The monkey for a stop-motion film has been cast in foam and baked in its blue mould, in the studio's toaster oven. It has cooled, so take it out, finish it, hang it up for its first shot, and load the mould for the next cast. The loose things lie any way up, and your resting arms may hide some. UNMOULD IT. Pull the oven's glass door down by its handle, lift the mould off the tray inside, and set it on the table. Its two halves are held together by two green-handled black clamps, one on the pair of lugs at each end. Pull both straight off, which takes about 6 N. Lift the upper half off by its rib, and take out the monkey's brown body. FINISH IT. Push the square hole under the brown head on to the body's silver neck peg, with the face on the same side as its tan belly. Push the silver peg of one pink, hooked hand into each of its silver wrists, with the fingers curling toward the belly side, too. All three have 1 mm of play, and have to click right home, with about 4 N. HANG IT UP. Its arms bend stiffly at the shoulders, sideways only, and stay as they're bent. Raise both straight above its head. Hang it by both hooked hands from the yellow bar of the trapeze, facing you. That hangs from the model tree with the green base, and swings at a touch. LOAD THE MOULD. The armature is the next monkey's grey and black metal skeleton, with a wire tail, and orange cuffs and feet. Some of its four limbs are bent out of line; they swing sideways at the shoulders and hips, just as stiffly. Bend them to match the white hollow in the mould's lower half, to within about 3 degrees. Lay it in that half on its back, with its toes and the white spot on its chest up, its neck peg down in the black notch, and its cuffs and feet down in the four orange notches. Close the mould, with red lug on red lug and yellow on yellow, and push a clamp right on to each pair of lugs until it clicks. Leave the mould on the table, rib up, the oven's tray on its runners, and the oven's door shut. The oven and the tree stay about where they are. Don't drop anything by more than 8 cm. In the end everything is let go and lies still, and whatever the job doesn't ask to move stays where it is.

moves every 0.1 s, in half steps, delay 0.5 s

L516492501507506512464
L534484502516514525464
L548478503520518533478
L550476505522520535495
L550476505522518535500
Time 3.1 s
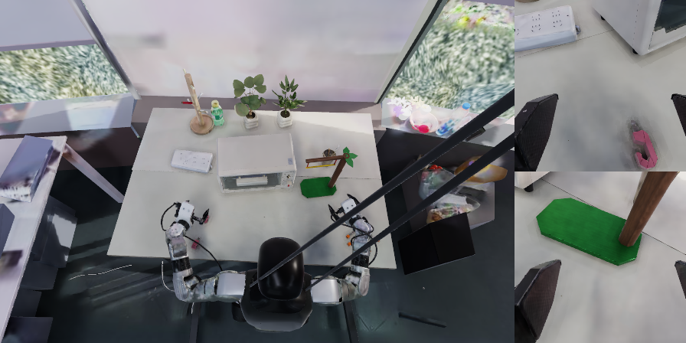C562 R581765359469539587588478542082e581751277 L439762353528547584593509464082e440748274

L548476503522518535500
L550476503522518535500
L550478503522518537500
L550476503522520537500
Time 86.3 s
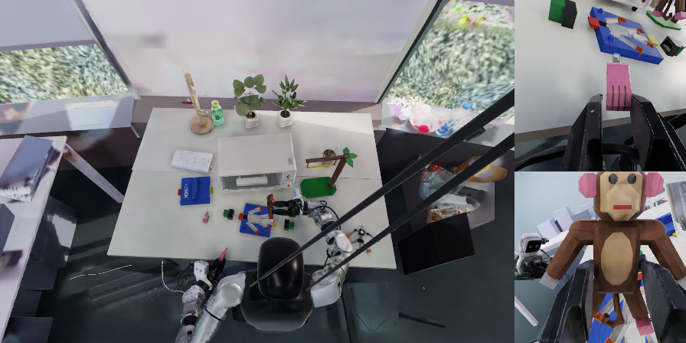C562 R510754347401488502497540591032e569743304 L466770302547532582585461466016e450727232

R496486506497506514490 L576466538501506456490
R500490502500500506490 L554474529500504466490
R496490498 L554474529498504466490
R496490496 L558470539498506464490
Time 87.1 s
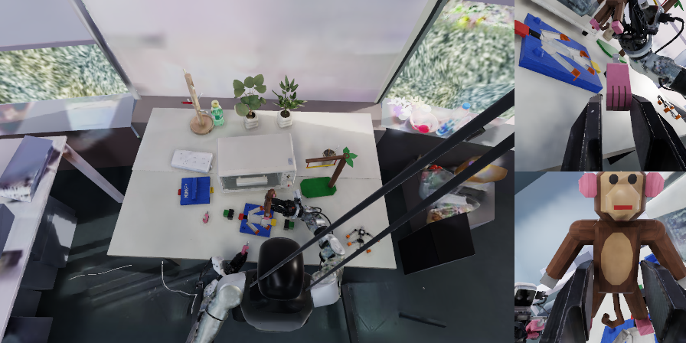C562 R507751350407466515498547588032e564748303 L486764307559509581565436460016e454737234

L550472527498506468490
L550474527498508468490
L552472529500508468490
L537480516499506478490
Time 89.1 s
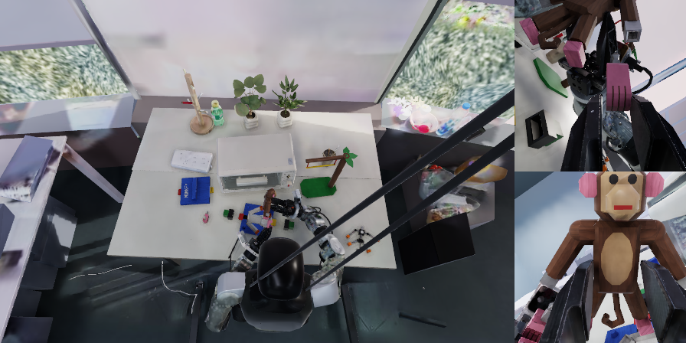C562 R507750350408465515496547588032e564748303 L509754328561478576522413457016e463761253

L502492498
L500496500
hold
hold
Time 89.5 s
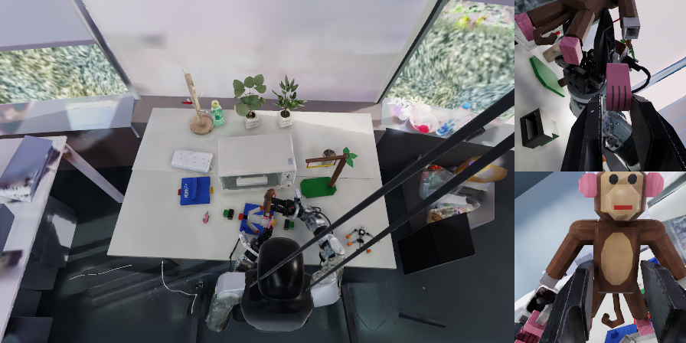C562 R507750350408465515496547588032e564748303 L510754328561477576520412457016e464761253

hold
hold
L492498494498498498490
L483498491
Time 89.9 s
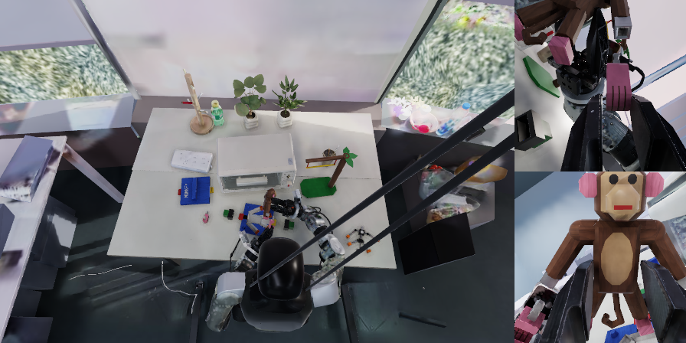C562 R507750350408465515496547588032e564748303 L511752328562475575518412455016e464761253

L481498489
L481500491498498498490
L482498493
L486498495
L486496501500498498490
L486494505
L490498505
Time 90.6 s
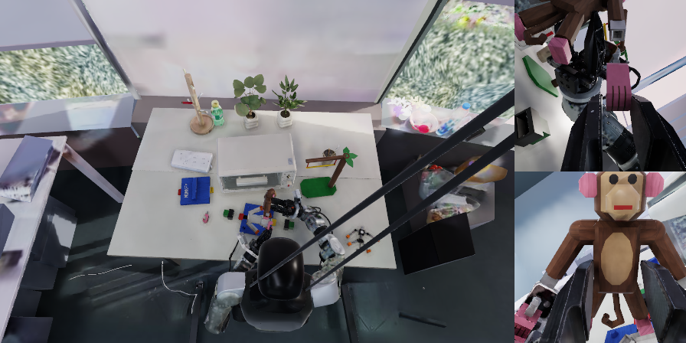C562 R507750350408465515496547588032e564748303 L509752326561475575517412456016e463760252

L494502502
L496504500
L498504500
L498504500
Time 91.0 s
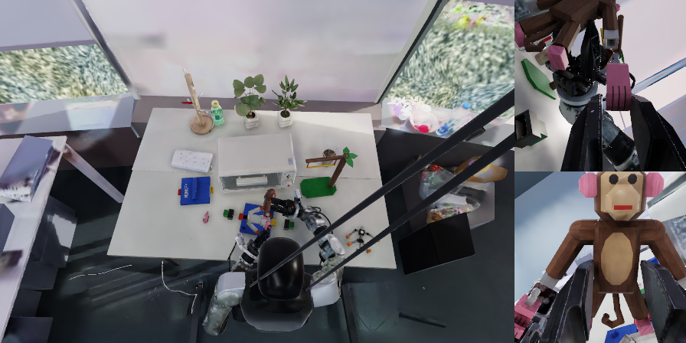C562 R507750350408465515496547588032e564748303 L507750326560473575516412456016e462759251

L498504500
L498504500
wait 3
L498502504498500500490
L496502506496498502490
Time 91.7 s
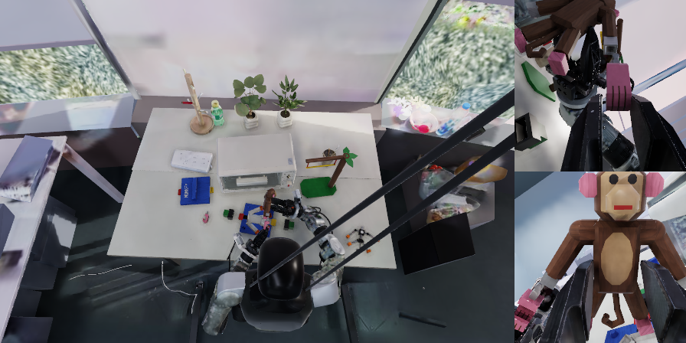C562 R507750350408465515496547588032e564748303 L506750326560473576515411456016e461759251

L499500510
L501494512
L501492514
L501492514
L501492516
L503492516
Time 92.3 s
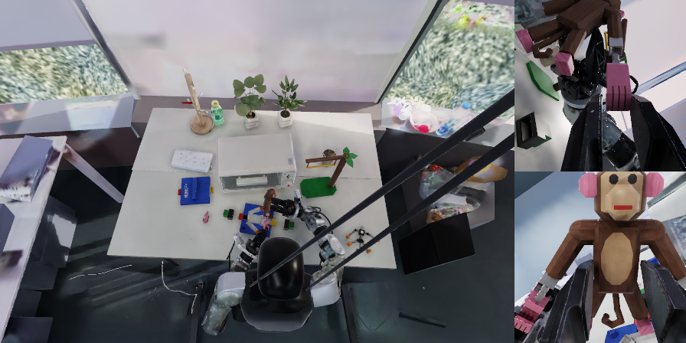C562 R507750350408465515496547588032e564748303 L506751327560475576517411458016e461759251

L503492516
R498502494 L501490516
R496502494 L501494512
R496502496 L500498506
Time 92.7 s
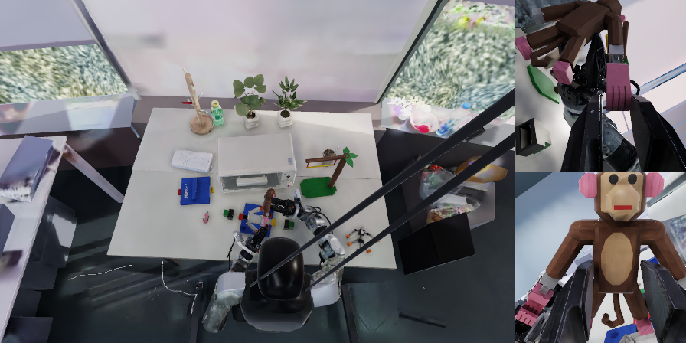C562 R507750350408465515497547588032e564748303 L506750329559476577517411458016e461760253

R498502496 L500498504
R498500496 L500498504
R498500496 L500498504
R498500496 L500498504
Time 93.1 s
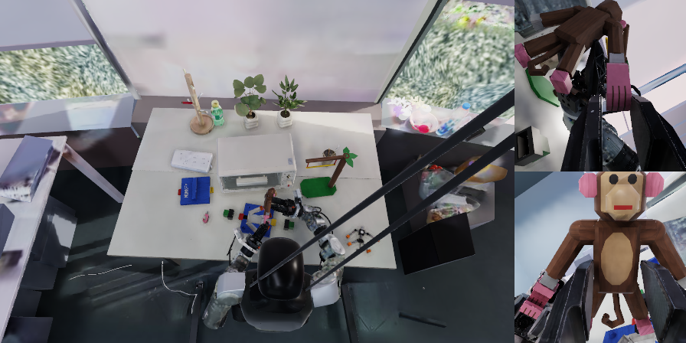C562 R507749350408465516497547588032e564748303 L506749331559476577517411459016e461761255

hold
R498502496
R498502496
R500502496
R500502496
R498502496
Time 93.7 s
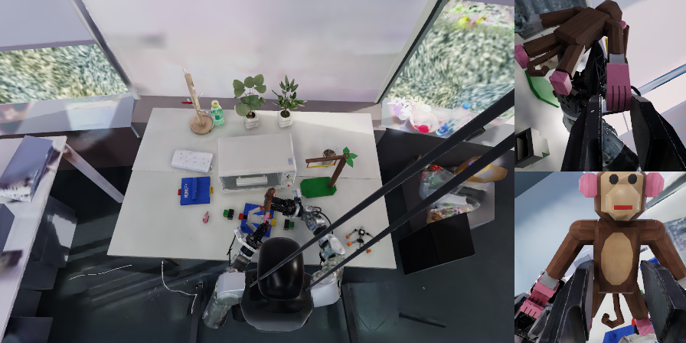C562 R507749351408465516497547588032e564748303 L506748332559476577517411458016e461761256

R498502496
R500502496 L500500502500500500514
R500502496 L500500502500500498513
L500500502500500498509
R507502512
R507500512
R507500510
R504498504 L485506479
R504498504 L470514460
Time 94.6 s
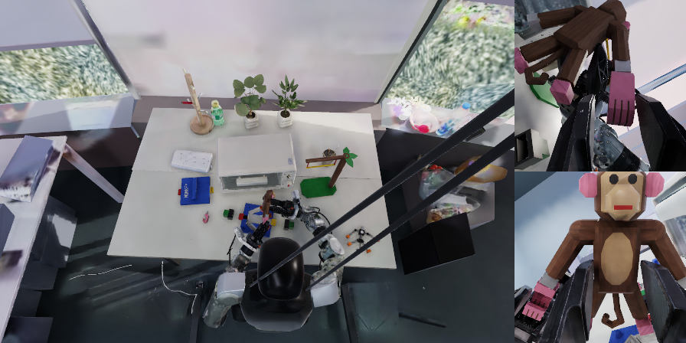C562 R506749348407464512494546588032e564748303 L506748332559476577517411459026e461761256

L452518463497500514517
L443516477498498526517
L440512496496498536509
L438514508492498539500
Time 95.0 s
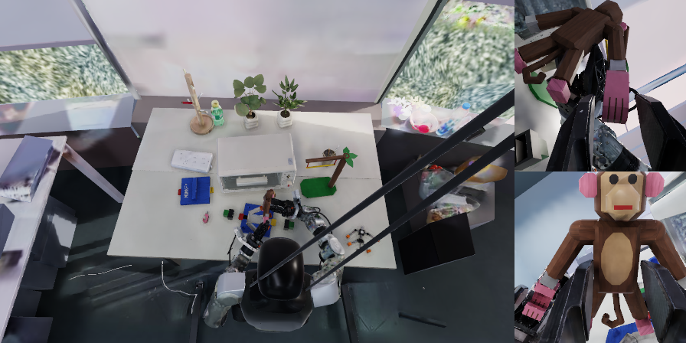C562 R506750349407465514496547588032e564748303 L506748332559475577516411458027e461760255

L437516516491496543500
L435518516489496543500
L433516516491496543500
L433516516491496543500
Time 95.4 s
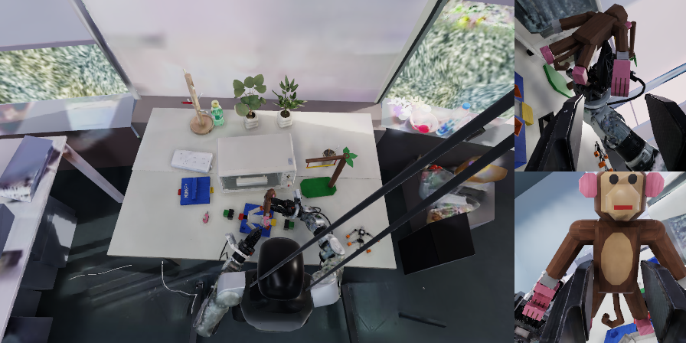C562 R507750350408465515496547588032e564748303 L498752326561484577526412461042e454754250

L431518518491494545500
L429520518491494547500
L427518518491494547500
L425518520491494547500
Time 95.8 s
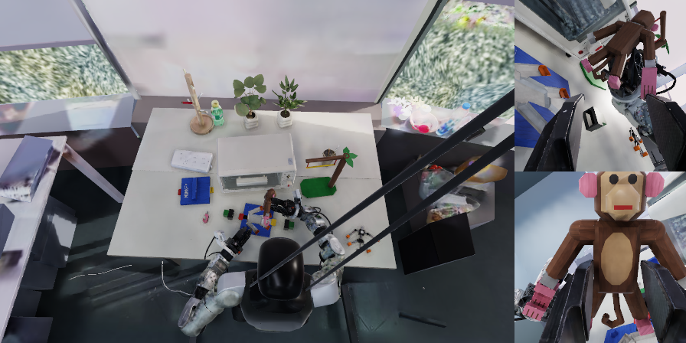C562 R507750350408465515496547588032e564748303 L488755328563504578548419466043e445746250

L425516520491494547500
L423516521493494547500
L423514521493494547500
L421514523493494549500
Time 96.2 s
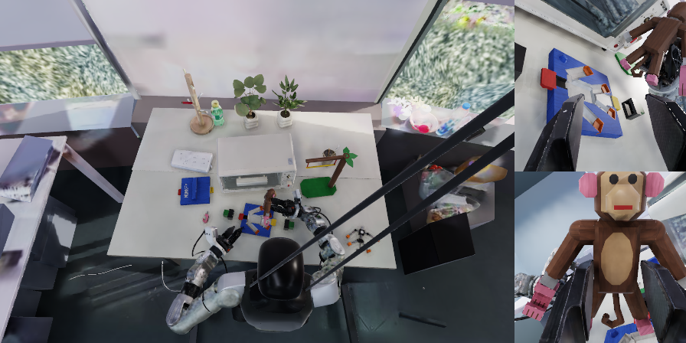C562 R507750350408465515496547588032e564748303 L477759330558525577567432471043e438737252

L421514523493494549500
L419514521493494549500e491480521
L441504518496494534500
L445504515498494532500
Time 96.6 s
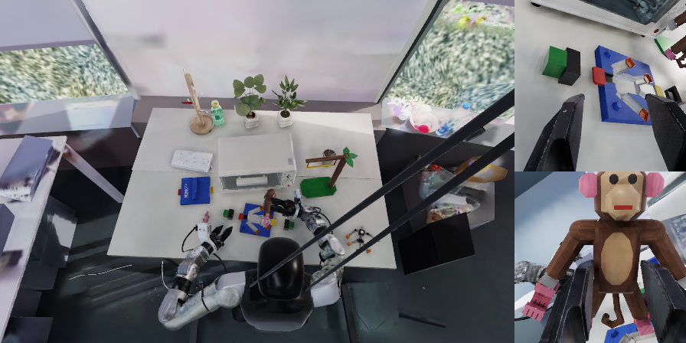C562 R507750350408465515496547588032e564748303 L467763332548544575583450476043e434730255

L447502517498496532500
L443502519498496534500
L457498515499496524500
L461496514501496520500
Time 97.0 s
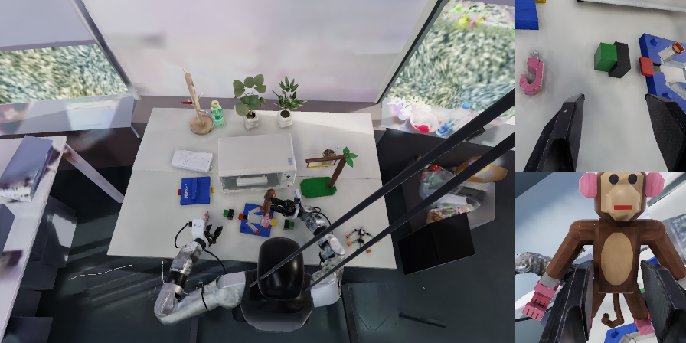C562 R507750350408465515496547588032e564748303 L456766333534560572593470481043e433725259

L463494514501496520500
L461496514501496520500
L465494514501496520500
L465494514501496520500
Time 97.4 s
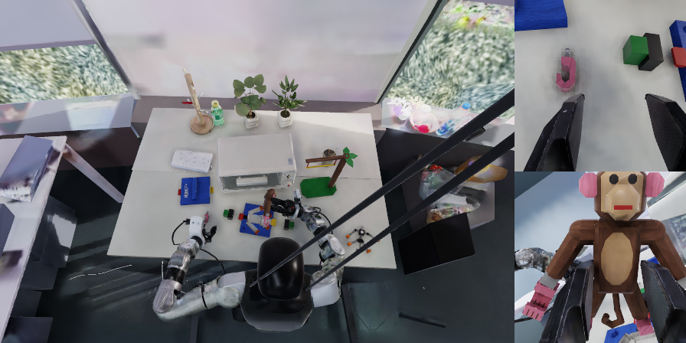C562 R507750350408465515496547588032e564748303 L450769335525567570597483482043e432723261

L467494514501498518500
L465494514503498518500
L471492514503498514500
L479490513505498510500
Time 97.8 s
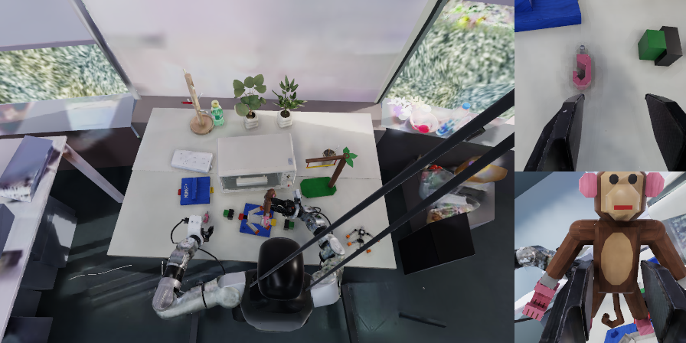C562 R507750350408465515496547588032e564748303 L447770335519570569598490482043e432722262

L483488513504498508500
L485488511504498506500
L485488511504496506500
L485488513504496506500
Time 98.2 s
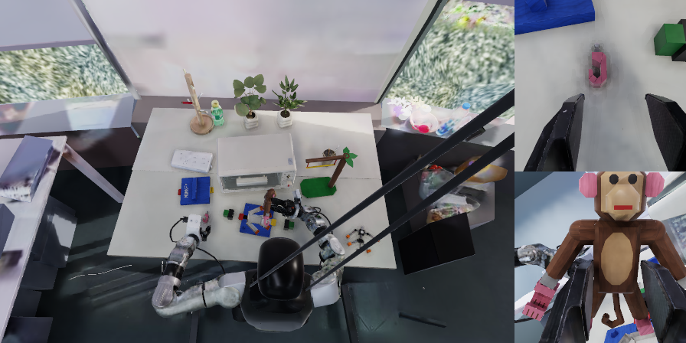C562 R507750350408465515496547588032e564748303 L444770336514572567598497483043e431721263

L487490511504498506500
L492492506
L496494504
hold
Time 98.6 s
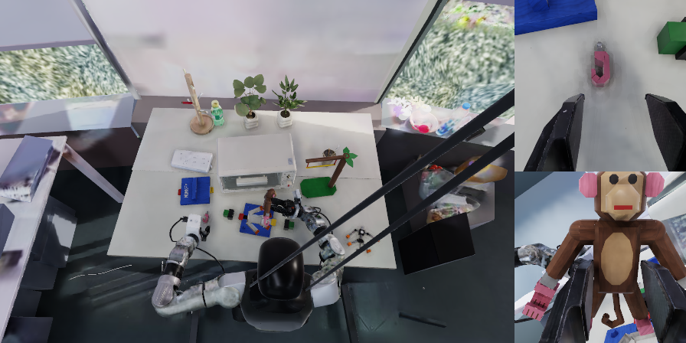C562 R507750350408465515496547588032e564748303 L444771336513573567598498482043e431720264

hold
hold
R504502492514496495490 L500528506
R509504481527492490490 L503554514
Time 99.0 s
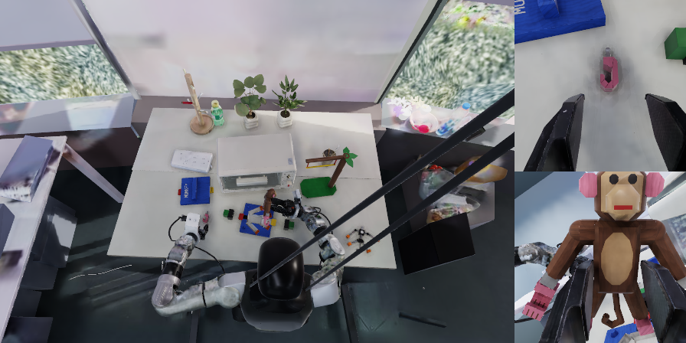C562 R507750350408465515496547588032e564748303 L442769337511572569599501484043e431720264

R511508475539488484490 L503566524
R510512473541488482490 L503568522494498500500
R513514475541488482490 L503556514492498500500
R513516475539488482490 L500548504492498500500
R513514475539488480490 L500532500494500500500
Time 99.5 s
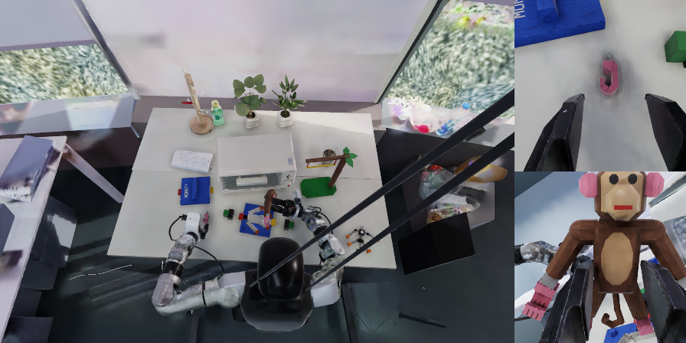C562 R507750349407465512495543590032e564748303 L442770339511571570599501483043e431721266

R515514475539488480490 L500522500
R512514473539488482490 L502512500496502500460
R510512473539488482490 L504506500498502500460
R513514475541488482490 L504504498498502500472
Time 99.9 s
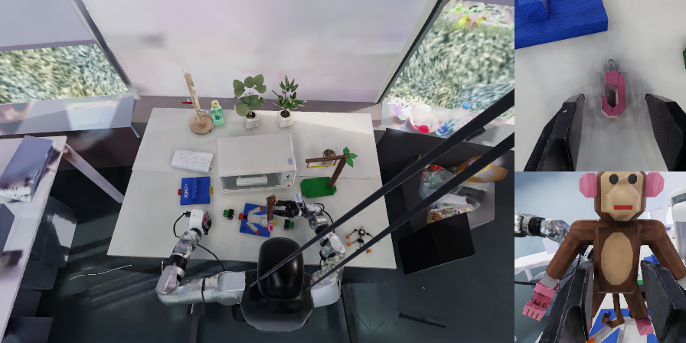C562 R509750345404471499492523597032e564747304 L443778344511570571599501484043e431727272

R512512473541486482490 L504502498500500500483
R513512475541488482490 L504502498500500500483
R515512475539488482490 L506502498498502500483
R511512475539488484490 L508472498500504500490
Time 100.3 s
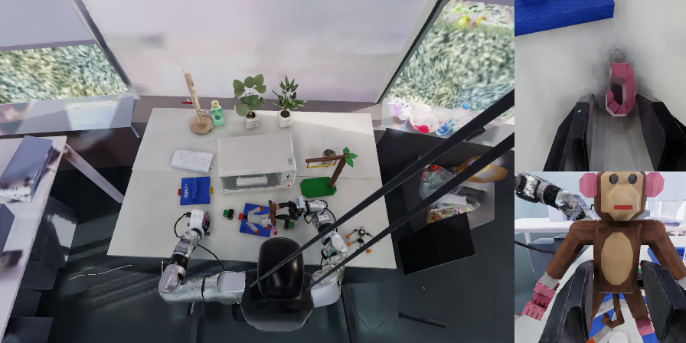C562 R512752341403482486486501599032e565745304 L442782345510571569599501485028e432729273

R511510475537488484490 L508442498502506502490
R507508484527492488490 L508440504504506500490
R509508485527492488490 L523450513514516501490
R509510483531492488490e520476501 L533464508520526505490
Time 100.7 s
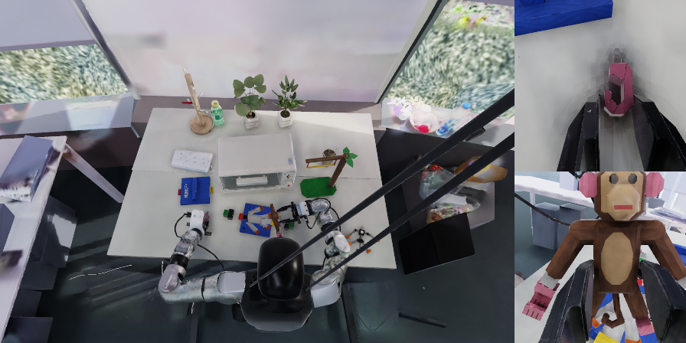C562 R515754336403499476477477594032e568744304 L443782345510572569599501484018e432728273

R513510479537490484490e526470498 L536470504523536509490
R513512475537488484490 L538470504525538511490
R510512473537488486490 L538474504525538511490
R513510477539488486490 L538478500525538511490
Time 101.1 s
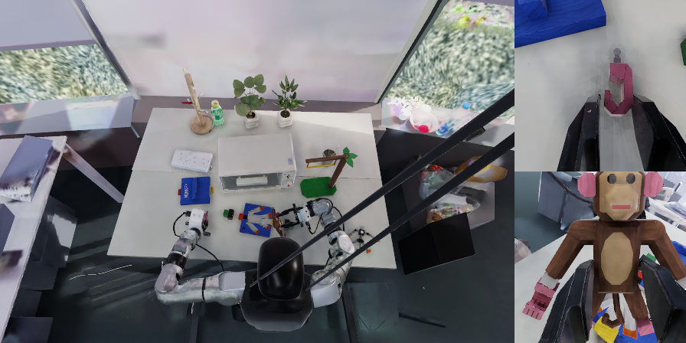C562 R516755333405513470467461586032e571742303 L443776343511572568598503480018e431723272

R513510477539488486490 L538478500525538511490
R513510479539488486490 L538482496523538511490
R513508481539490486490 L538484494521540511490
R513508479539490486490 L538486494521538511490
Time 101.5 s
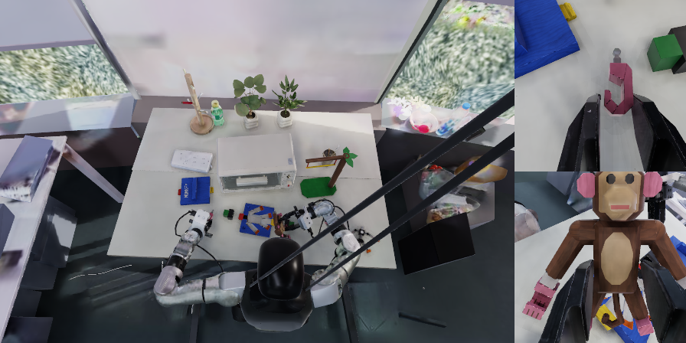C562 R519757329409528468458447573032e575738303 L449772343522566572592511462018e431722270

R513508479539490486490 L536486494521538511490
R513508479539490486490 L538486494521538511490
R513508481539490486490 L538486494521538511490
R513508481539490486490 L538486492521538511490
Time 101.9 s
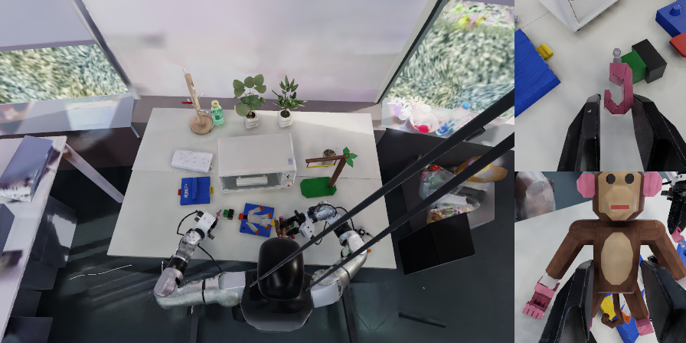C562 R521758325416544470446436555032e579735301 L456769342535558574580523444018e431723269

R513508483539490486490 L537488490519538509490
R513508483539490486490 L535488490519538509490
R513506483539490486490 L535488490519538509490
R513506483539490486490 L535490490519538511490
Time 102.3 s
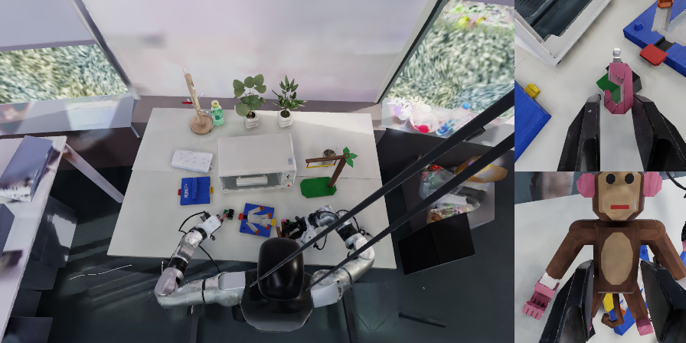C562 R523759321422557475438431537032e583732298 L461767342547553571565534432018e431724270

R510504491526496492490 L537490490519538511490
R504502498512500497490 L537490490519538511490
L537490488519536509490
L535490488519536509490
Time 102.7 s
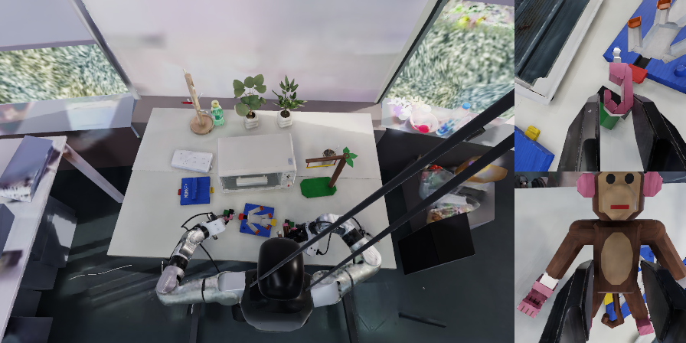C562 R526761317431571486428432512032e587730293 L469764340561548564543548423018e431726272

L535490488519538509490
L535488488519538511490
L535490488517538511490
L537490488517538509490
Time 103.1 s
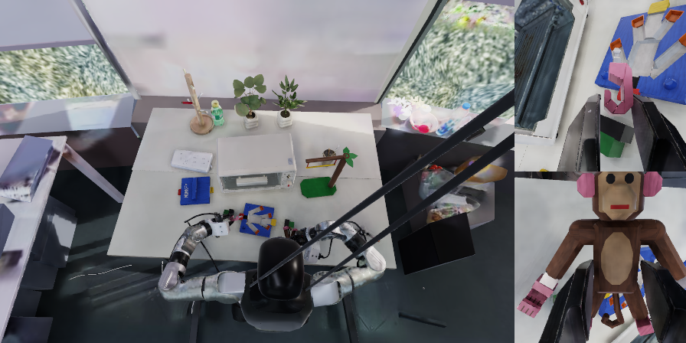C562 R527762315435576493424435498032e589728289 L475762339571545554520560423018e432729275

L535490488517538509490
L535490486517538509490
L535490486519538511490
L535490488519538509490
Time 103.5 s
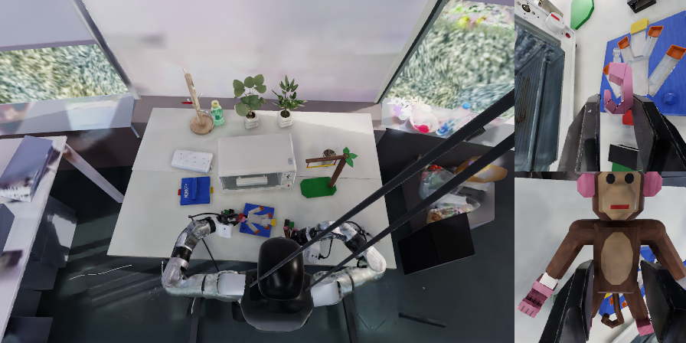C562 R527762315435575493424435499032e589728289 L481760338579545542499570428018e433732279

L535490488519538509490
L535488488517538509490
L535488486517540511490
L535488488517540511490
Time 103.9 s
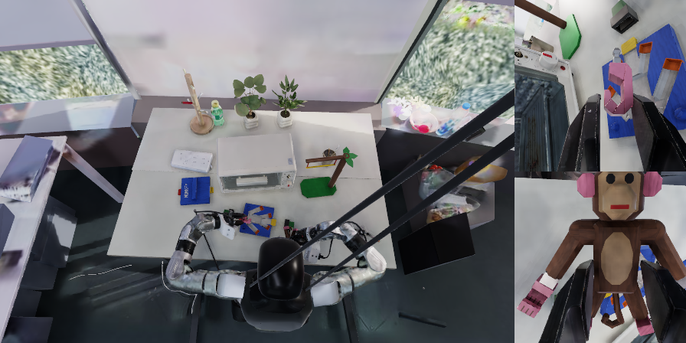C562 R527762315435575494424434500032e589728289 L487758336584546528478576439018e435734285

L535490488519538509490
L533490488519538509490
L533488488519538511490
L533486488519540511490
